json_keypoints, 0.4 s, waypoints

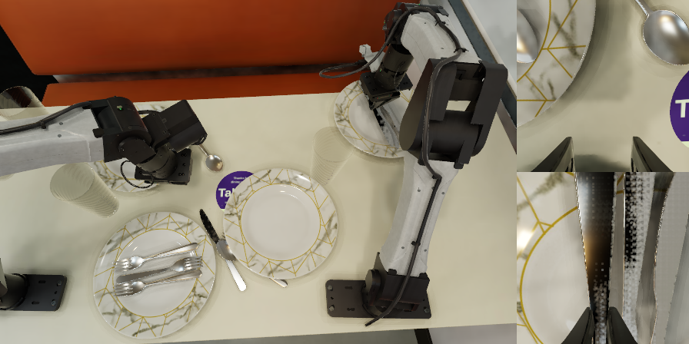R 457 -417 52, 2 0 -100, 26 -97 0, 11. L 237 48 86, 21 -1 -98, -4 -100 0, 37. Camera -47 -145 688, 44 2 -90, 2 -100 -2
{"right": {"points": [454.3, -417.4, 171.5, 452.6, -402.4, 51.5, 460.5, -432.0, 51.6]}, "left": {"points": [212.0, 49.1, 203.0, 235.9, 19.1, 85.7, 238.3, 76.5, 85.6]}}

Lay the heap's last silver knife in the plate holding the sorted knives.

{"right": {"points": [454.2, -417.8, 153.5, 450.0, -407.6, 33.6, 455.2, -426.9, 33.4]}, "left": {"points": [270.0, 20.8, 193.2, 301.9, 2.0, 75.6, 283.0, 55.7, 75.7]}}
